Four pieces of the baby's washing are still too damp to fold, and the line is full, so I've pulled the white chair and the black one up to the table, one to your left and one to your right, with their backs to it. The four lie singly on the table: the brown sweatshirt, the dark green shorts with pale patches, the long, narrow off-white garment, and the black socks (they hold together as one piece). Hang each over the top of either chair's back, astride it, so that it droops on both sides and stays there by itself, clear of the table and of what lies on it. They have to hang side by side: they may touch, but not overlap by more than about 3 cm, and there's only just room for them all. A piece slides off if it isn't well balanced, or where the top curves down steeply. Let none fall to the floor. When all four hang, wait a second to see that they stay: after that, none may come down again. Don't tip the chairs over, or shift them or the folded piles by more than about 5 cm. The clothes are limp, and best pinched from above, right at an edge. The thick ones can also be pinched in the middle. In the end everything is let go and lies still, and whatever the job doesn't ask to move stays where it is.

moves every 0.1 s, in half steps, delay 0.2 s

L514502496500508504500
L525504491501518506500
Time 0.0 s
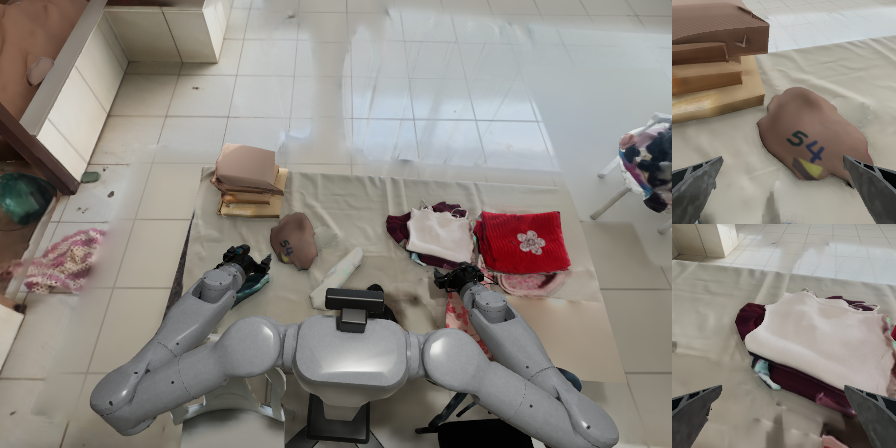C559 R591780380486558580599500517082e619713258 L439780393526559577595501467082e393716275

L543508485499528508500
L547510485499534512500e498510514
L551510484500536514500e496512517
L551508488501534512500
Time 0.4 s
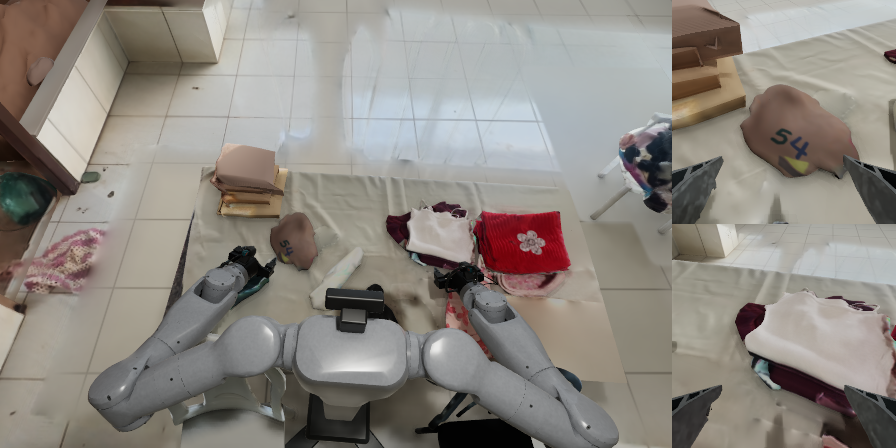C559 R591780380486558580599500517082e619713258 L447782390536561571586507450082e392715278

L555508486501536512500
L554510482500536514500
L554512480500536514500e489492544
L556512482500538514500e489492549
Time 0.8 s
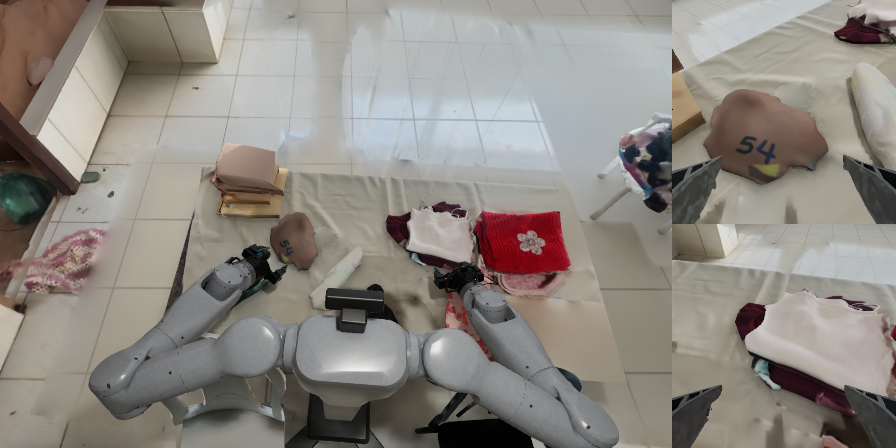C559 R591780380486558580599500517082e619713258 L456783388545564563573514433082e390715284

L555510484500536514500
L553508484502536516500
L554510482500536516500
L556510480500538514500
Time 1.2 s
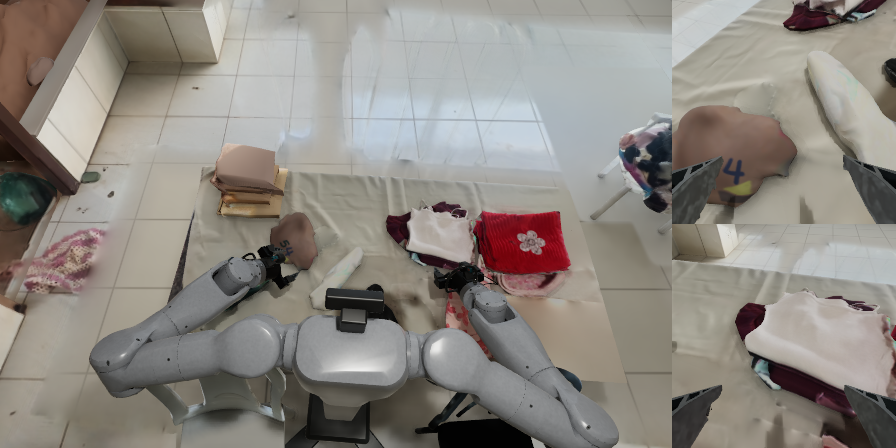C559 R591780380486558580599500517082e619713258 L467785384552569550552521417082e388712295

L556510480500538516500
L552512482500536518500
L552510482500536518500
L552512482502536518500
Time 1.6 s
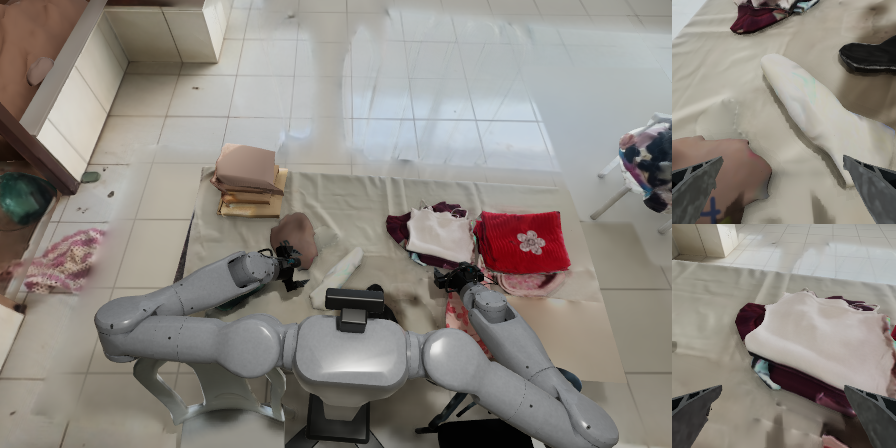C559 R591780380486558580599500517082e619713258 L479787380556576534523526406082e389703314

L553512484502538518500
L554512482500536518500
L554510482500536518500
L554510480502536518500
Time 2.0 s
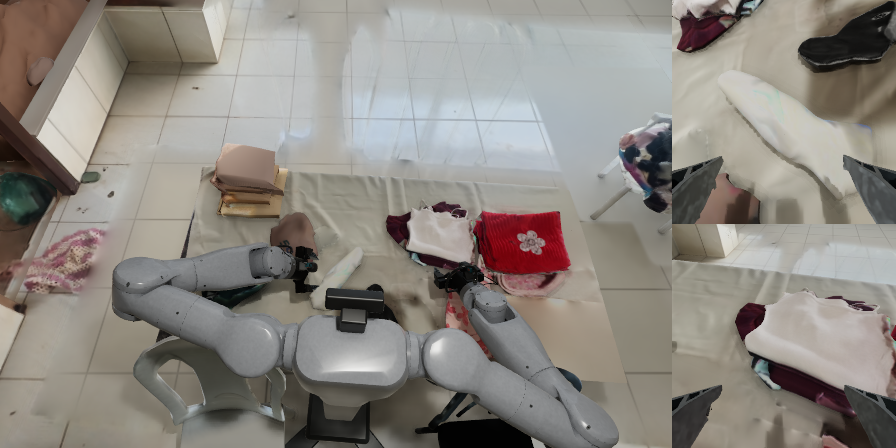C559 R591780380486558580599500517082e619713258 L488789377553581523499528404082e395696330

L552510482502536518500
L554512482502536520500e586460583
L555512484502536520500e595460578
L553510484504536520500
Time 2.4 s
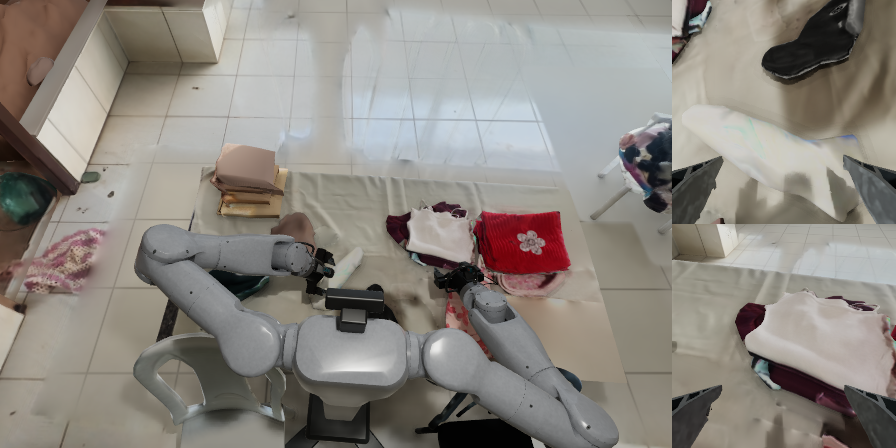C559 R591780380486558580599500517082e619713258 L499791373547588511472526408082e407690347

L555508484504536520500
L556510482502536520500
L557510484504534520494
L557510484504534520494
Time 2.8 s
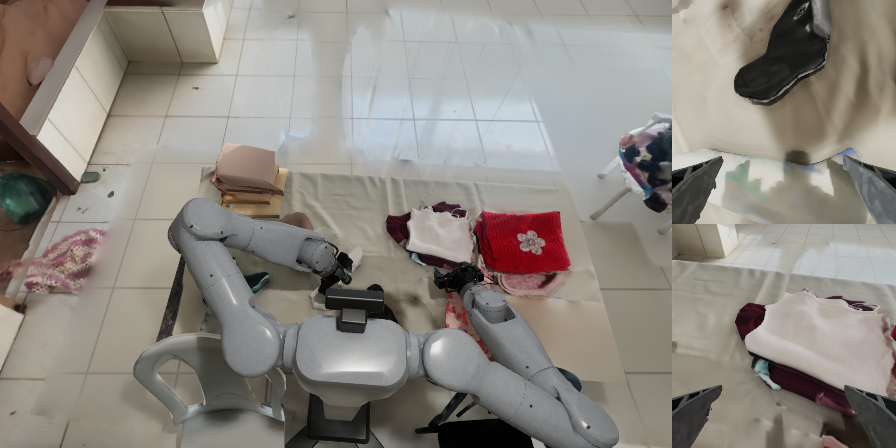C559 R591780380486558580599500517082e619713258 L509793370536593502447522418082e426684360

L556510482504534520487e618478525
L557510484506534519490e622478515
L555510486506536521483
L557510486506536519487
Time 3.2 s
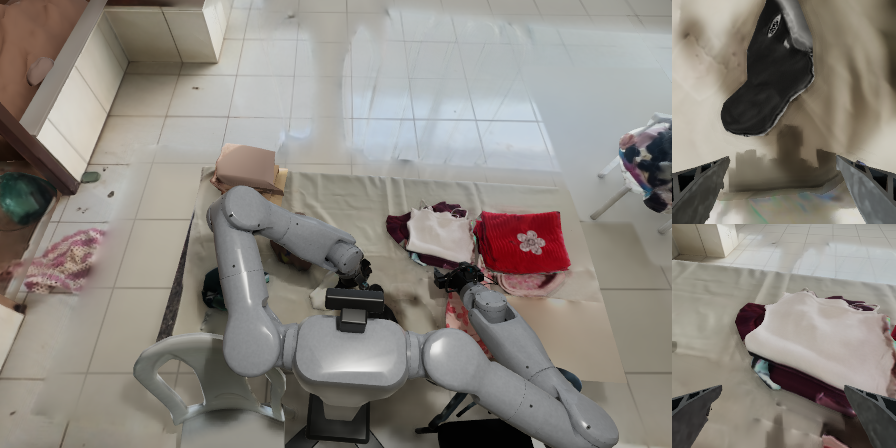C559 R591780380486558580599500517082e619713258 L520796366522598498427515434071e447681367

L559514485506534519480
L559522483506534519486
L547534487506526513486
L529540491503514508492e567520488
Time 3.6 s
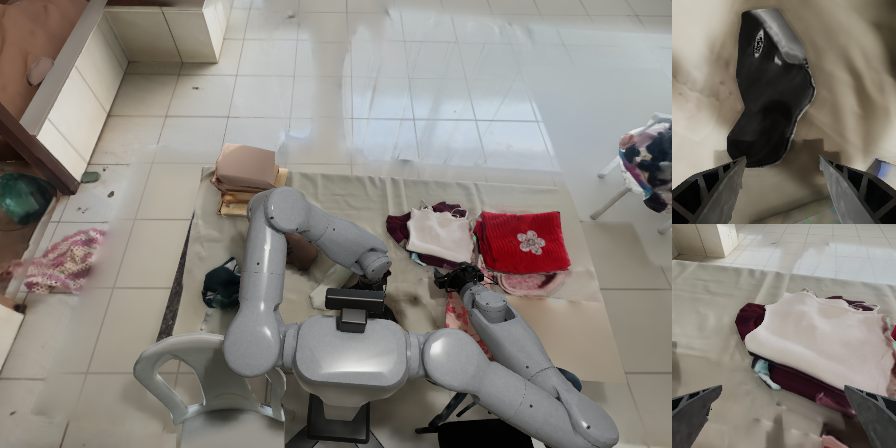C559 R591780380486558580599500517082e619713258 L531799363505600499410504457044e471681366

L513540492501508508500e549520490
L508526497501506506500
L504522498
L500522500
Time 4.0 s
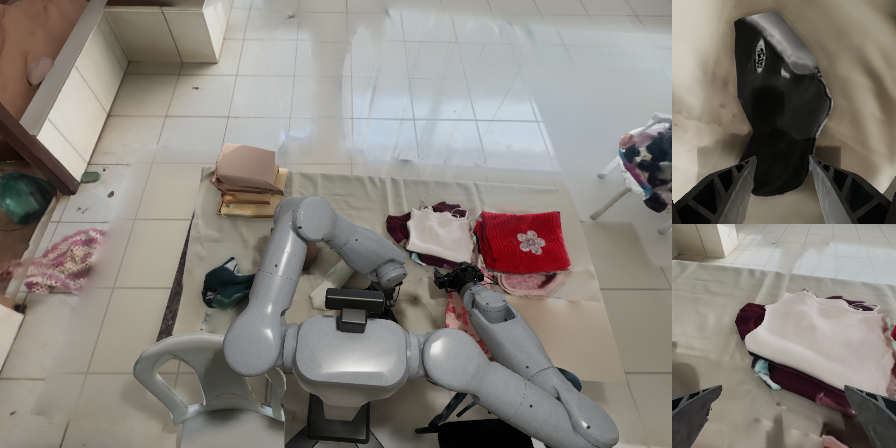C559 R591780380486558580599500517082e619713258 L536805361501600500407501464036e482684365

L498520500
L498516500
L500514500
L500514500
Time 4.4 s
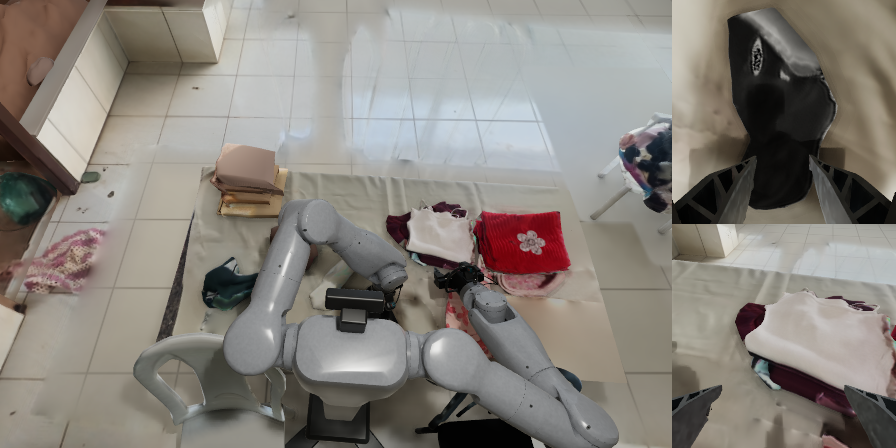C559 R591780380486558580599500517082e619713258 L536809361500600500407500464036e484687365

L500514500
L500512500
L500510500
L500506500
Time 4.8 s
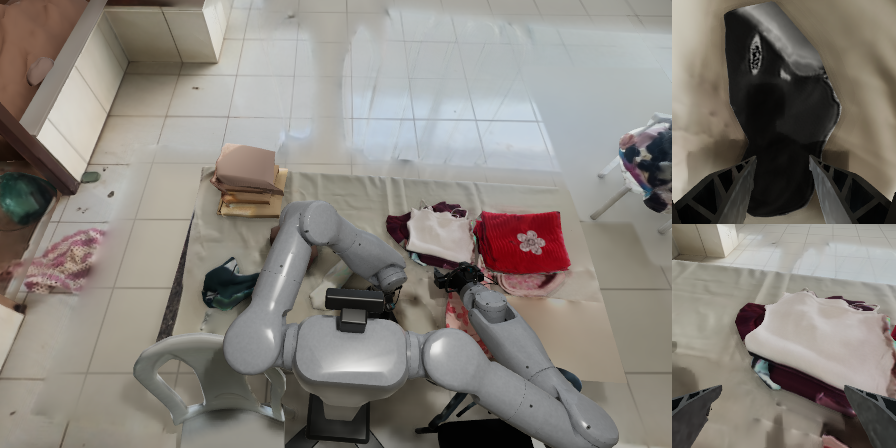C559 R591780380486558580599500517082e619713258 L536811361500600500407500464036e485688365

Le506494495
hold
L498500504
hold
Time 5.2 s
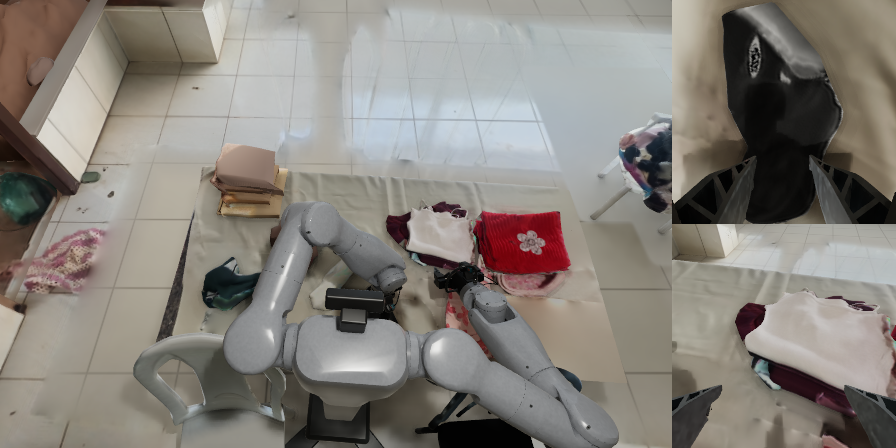C559 R591780380486558580599500517082e619713258 L536812361500600499407500464036e486689365

hold
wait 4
L500504500
L500508500
L500508500
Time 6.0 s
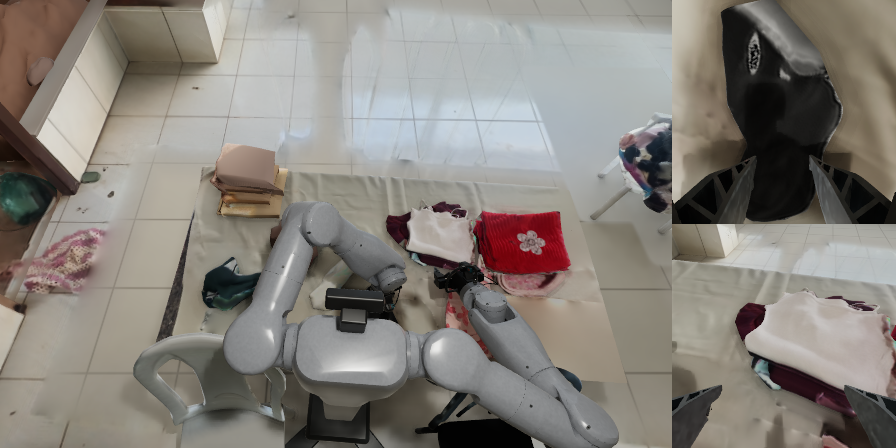C559 R591780380486558580599500517082e619713258 L536812361500600500407500464036e486689364

L500510500
L500512500
L500510498
L500510498
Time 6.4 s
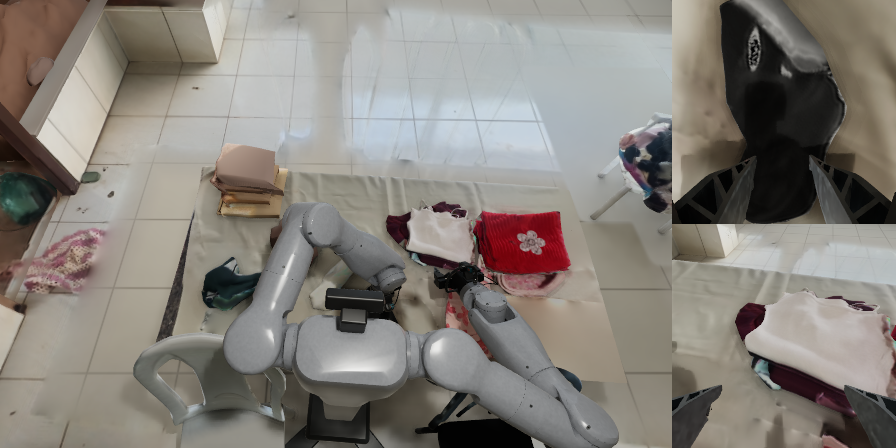C559 R591780380486558580599500517082e619713258 L536814362500600500407500464036e486690365

L500510498
L500508498
L500508498
L500512498
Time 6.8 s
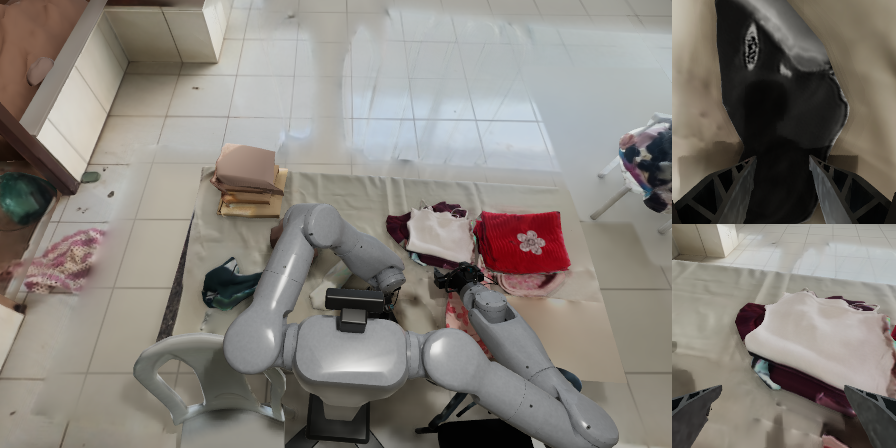C559 R591780380486558580599500517082e619713258 L536815362500600500407500464036e487691365

L500510496
L502510496
L502510498
L500508498
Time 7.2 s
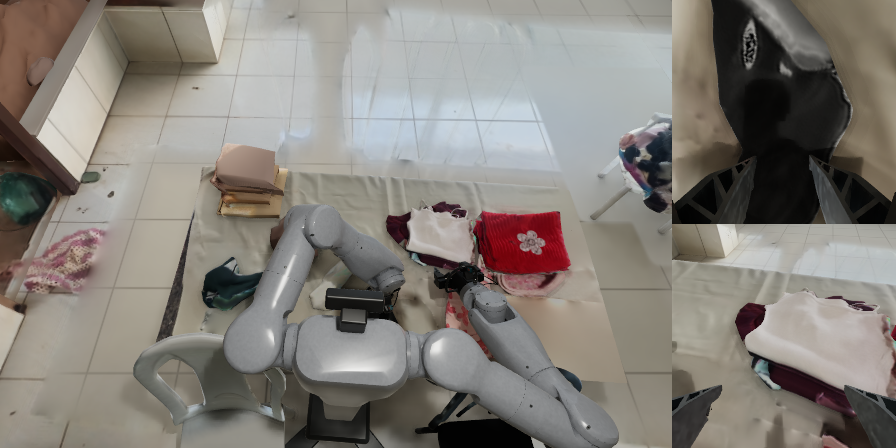C559 R591780380486558580599500517082e619713258 L536817362500600500407500464036e487692365

L500500500
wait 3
L500502500500500500490
L500502500500500500490
L500504498500500500493
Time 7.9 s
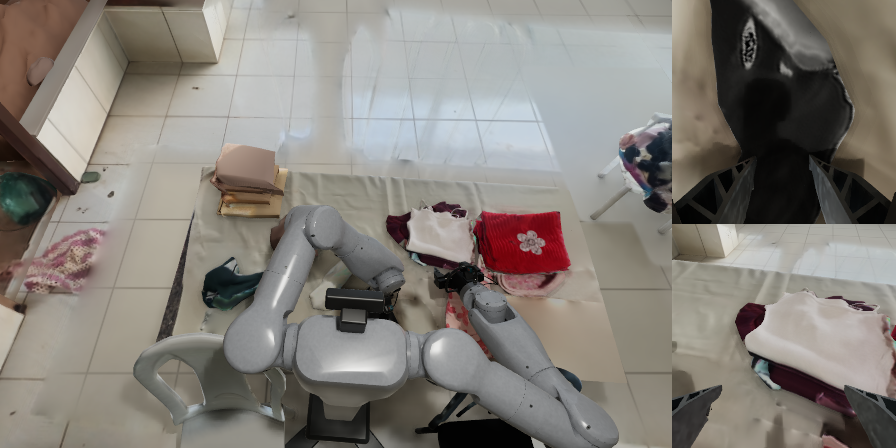C559 R591780380486558580599500517082e619713258 L536817362500600500407500464034e487693365

L500506498
L500506500500500500473
L500504500500500500473
L500502500500500500480
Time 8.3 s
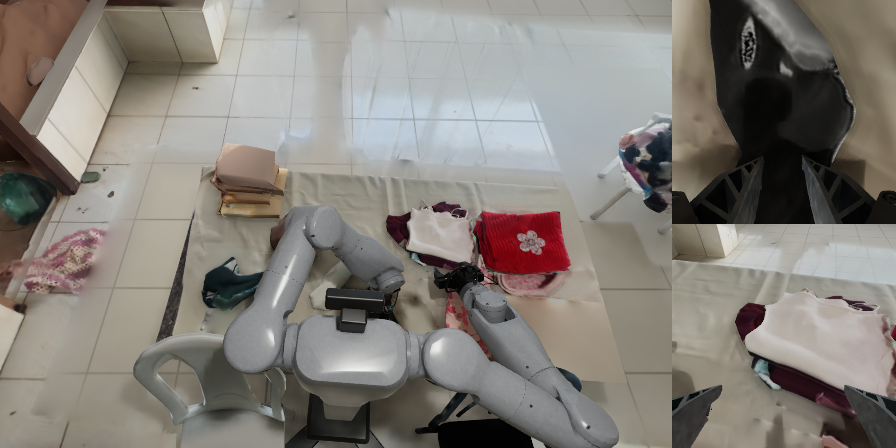C559 R591780380486558580599500517082e619713258 L536818362500600500407500464020e487693365

L498502500500500500480
L498502500500500500480
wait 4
L498476498
L498452498
L502430502
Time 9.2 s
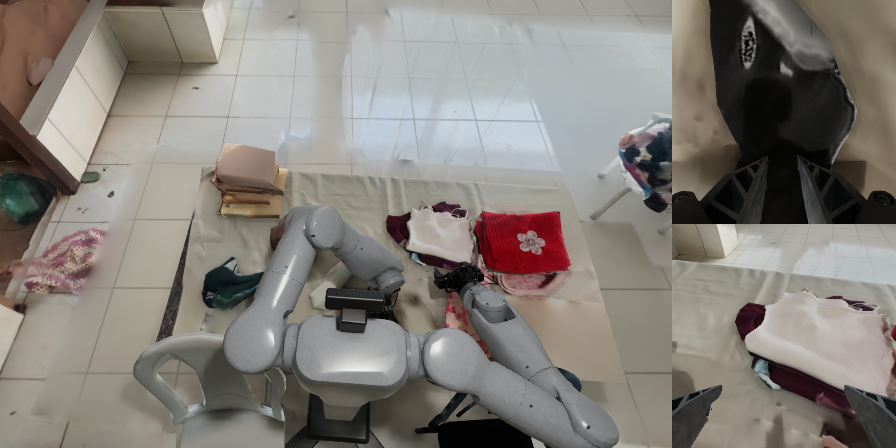C559 R591780380486558580599500517082e619713258 L536818362500600500407500464020e487692365

L502424502
L496414498
L488406497
L473396495
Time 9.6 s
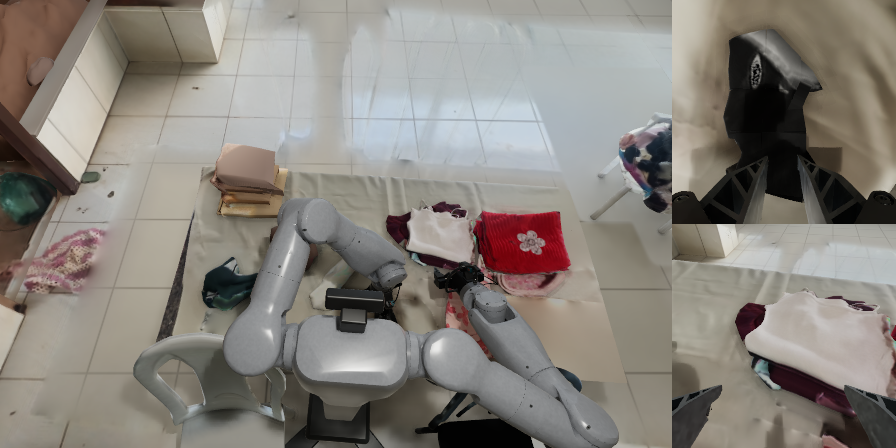C559 R591780380486558580599500517082e619713258 L535805362499600499407499464020e483683364

L465390494
L448396500512504499490
L433404510520508500490
L429436516524512499490
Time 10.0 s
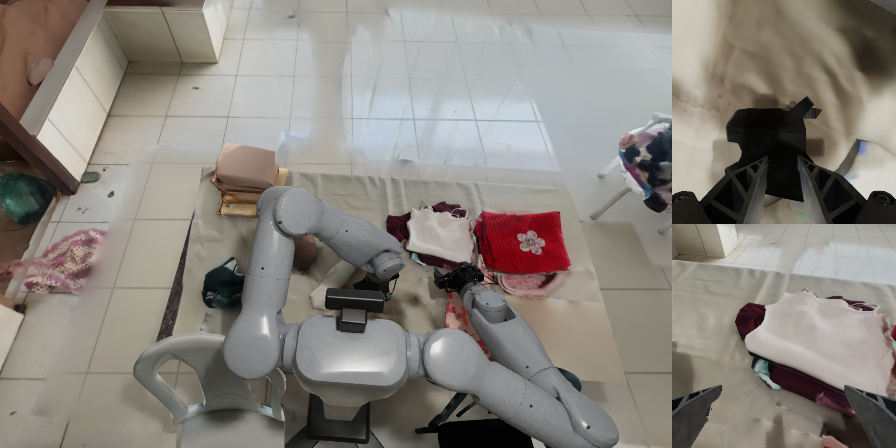C559 R591780380486558580599500517082e619713258 L528785361499600501407500464020e473668360

L432462526528514499490
L442480519522512502490
L442482525520512502490
L442484537522514502490e459476476
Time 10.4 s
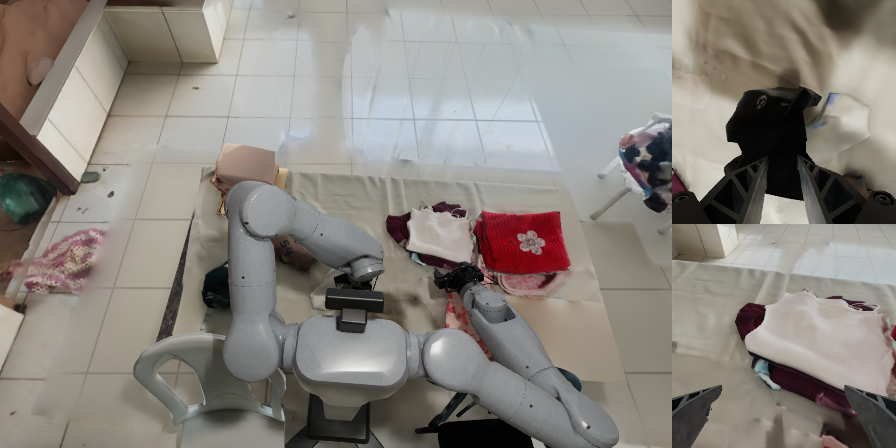C559 R591780380486558580599500517082e619713258 L515774364501598518404506473020e461655353

L441486535521512504490
L448486538517512504490
L449484548517514504490
L446484554515516504490
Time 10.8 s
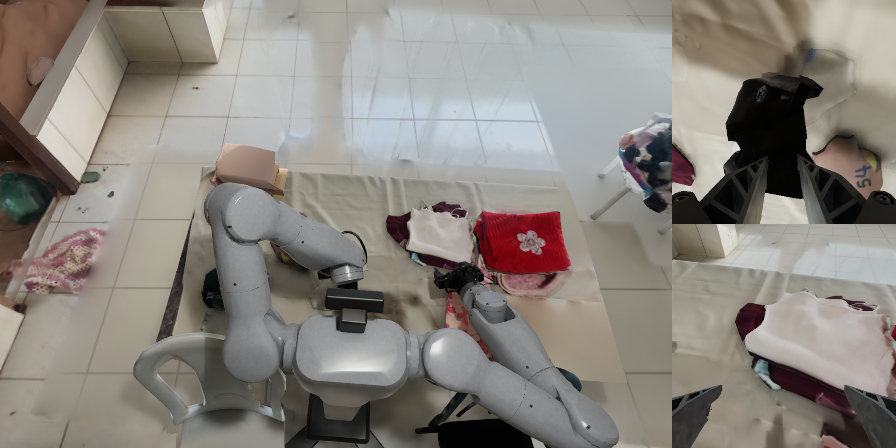C559 R591780380486558580599500517082e619713258 L503771372502594533401507486020e453650347

L464490534508510503490
L459490529506506503490
L447488532507512505490
L434486538507512507490
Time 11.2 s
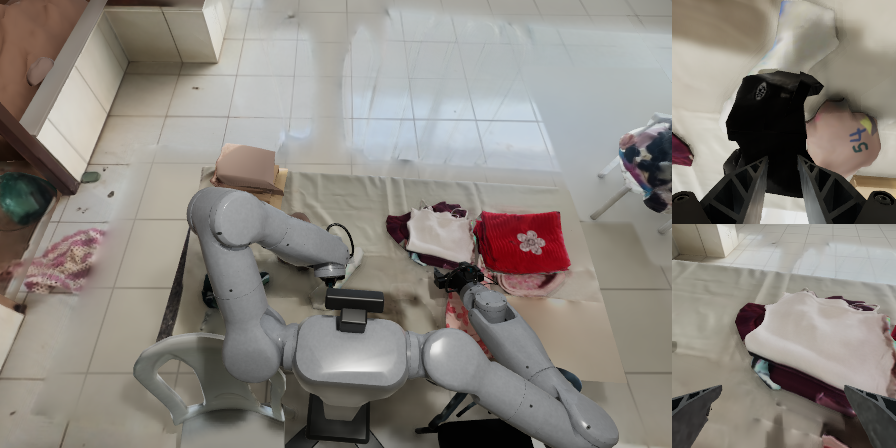C559 R591780380486558580599500517082e619713258 L496769380503592540400505494020e449647343

L457490525504506504490
L454492519502504504490
L441490517501508506490
L428488520501508506490
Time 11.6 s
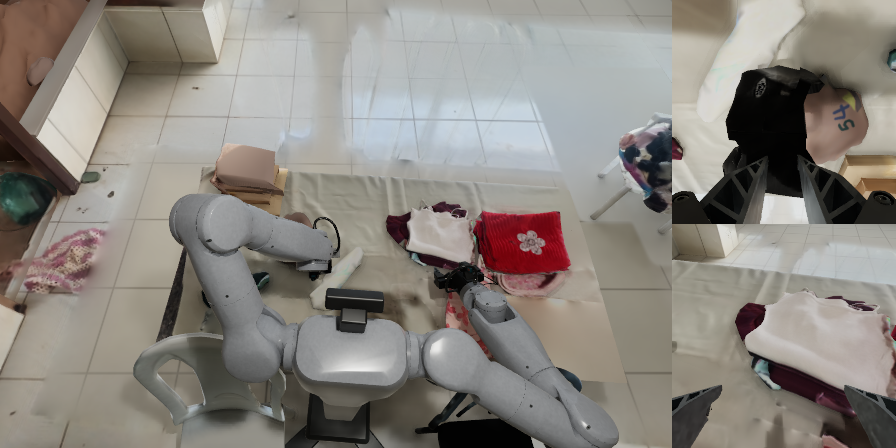C559 R591780380486558580599500517082e619713258 L486767386502590543400501502020e443645339

L451490513502506504490
L449492508500504502490
L438492503496506504490
L424488504497504506490
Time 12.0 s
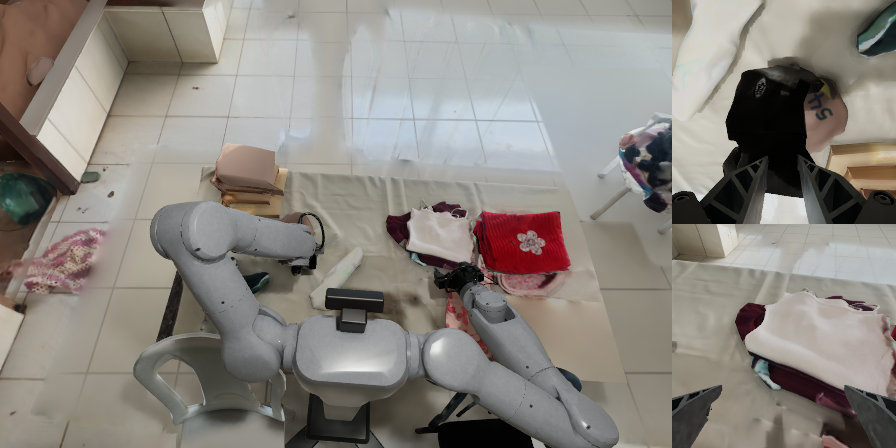C559 R591780380486558580599500517082e619713258 L474765389502590543400498509020e437644333

L450490506e467502472
L451490497498502502490e464502468
L439490491496504502490
L428488488494502503490
